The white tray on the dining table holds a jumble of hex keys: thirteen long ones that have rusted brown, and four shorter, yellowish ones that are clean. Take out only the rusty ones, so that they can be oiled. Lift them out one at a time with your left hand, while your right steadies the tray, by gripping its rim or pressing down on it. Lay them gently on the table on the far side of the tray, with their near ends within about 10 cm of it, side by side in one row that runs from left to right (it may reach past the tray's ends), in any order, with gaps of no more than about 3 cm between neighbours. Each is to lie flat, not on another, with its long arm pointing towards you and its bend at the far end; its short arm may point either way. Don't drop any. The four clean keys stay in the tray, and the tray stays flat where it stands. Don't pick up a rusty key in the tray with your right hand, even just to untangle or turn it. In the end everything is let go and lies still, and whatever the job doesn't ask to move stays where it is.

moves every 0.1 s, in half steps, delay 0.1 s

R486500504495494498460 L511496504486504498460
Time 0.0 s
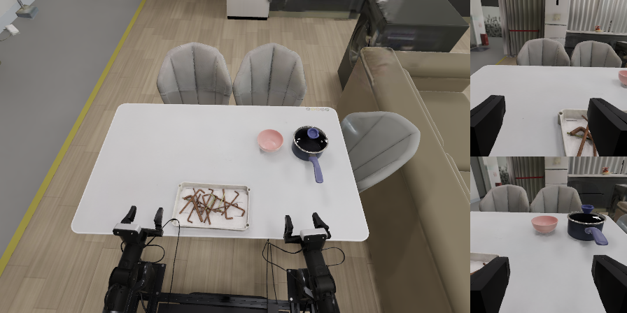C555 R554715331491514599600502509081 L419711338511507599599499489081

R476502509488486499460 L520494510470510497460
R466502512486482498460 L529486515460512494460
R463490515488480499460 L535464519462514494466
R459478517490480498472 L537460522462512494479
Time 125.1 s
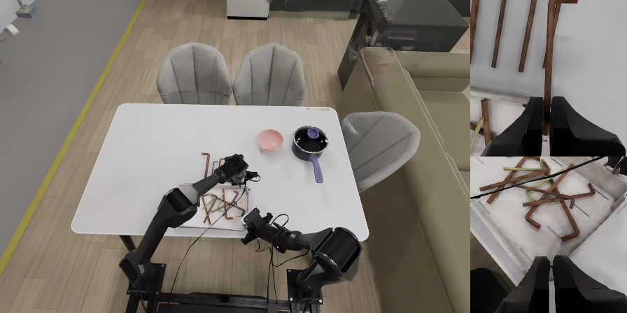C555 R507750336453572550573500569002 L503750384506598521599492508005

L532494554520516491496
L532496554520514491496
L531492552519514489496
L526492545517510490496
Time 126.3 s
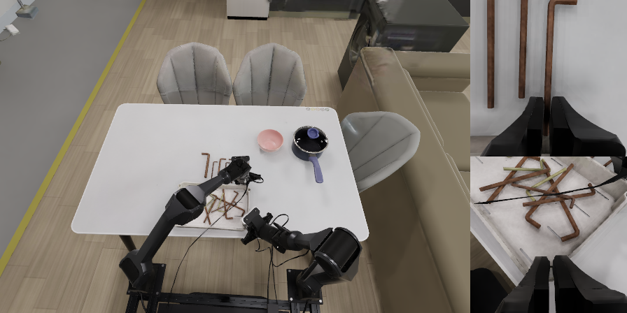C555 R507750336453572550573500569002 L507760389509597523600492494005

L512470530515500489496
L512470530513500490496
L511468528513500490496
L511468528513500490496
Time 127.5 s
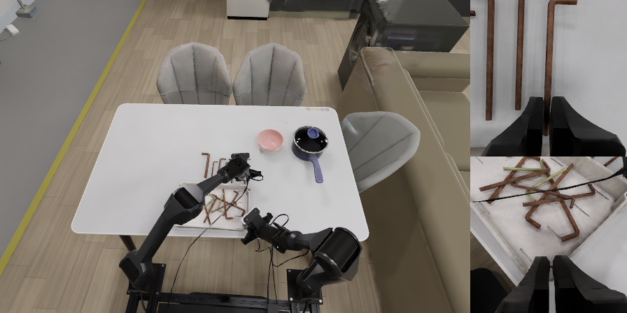C555 R507750336453572550573500569002 L509757393514595529599488494005

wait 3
L498508501
L499516503
L500518504
L500520504
L497522504
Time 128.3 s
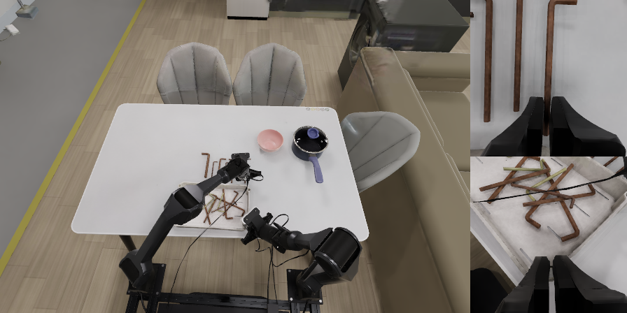C555 R507750336453572550573500569002 L509757393515594530599487493005

L496524502
L495522503
L496520500
L496518500499498503514
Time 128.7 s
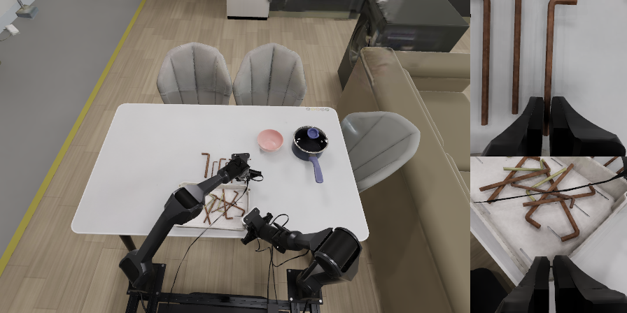C555 R507750336453572550573500569002 L509758394515594530599486493005

L496516500499498503509
L496516500499500503505
L496516500
L497514499
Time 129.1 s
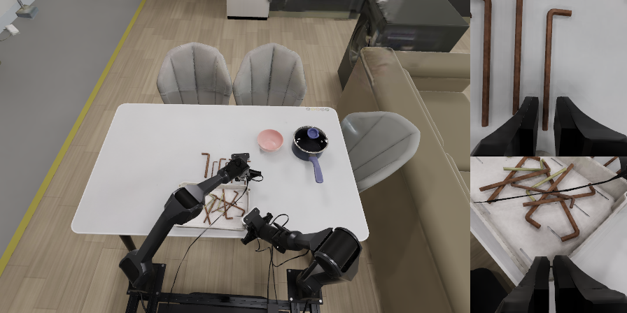C555 R507750336453572550573500569002 L509758394515594530599487494014

L497512499
L497506499
hold
L496464497500500500506
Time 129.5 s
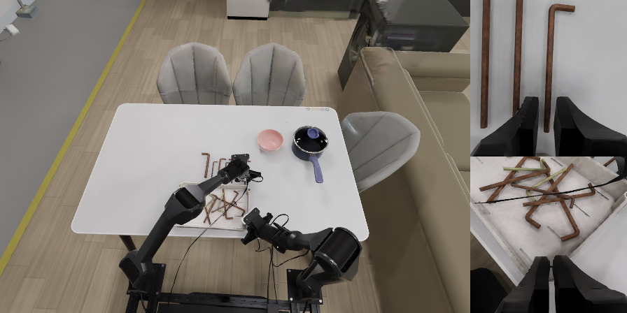C555 R507750336453572550573500569002 L509760394514594530599487494014

L494426496500500500506
L477420473497504504500
L462420456495508503500
L451436441493510503500
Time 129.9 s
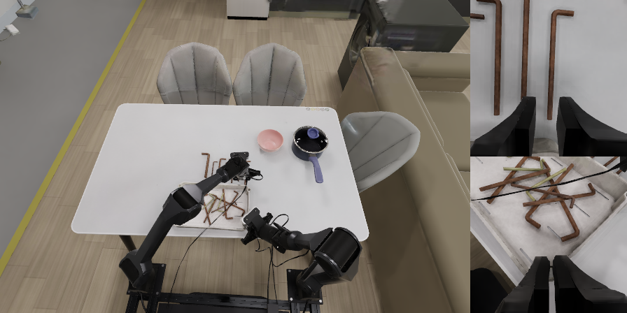C555 R507750336453572550573500569002 L507753392513595529599489493019

L464464455493506503500
L462480452491508504500
L458490443489512505500
L448494432487516506500
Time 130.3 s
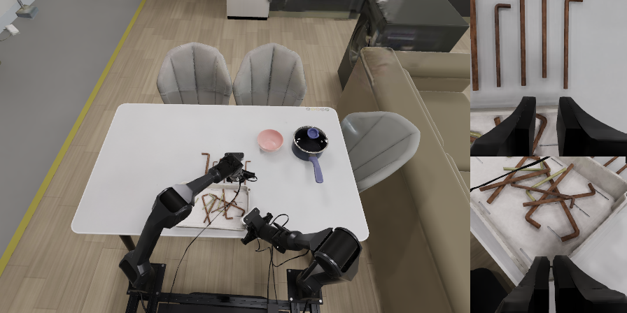C555 R507750336453572550573500569002 L499746384511596525599492488019

L463494449490512502500
L463496449488512503500
L457500441486514504500
L447502430486516507500
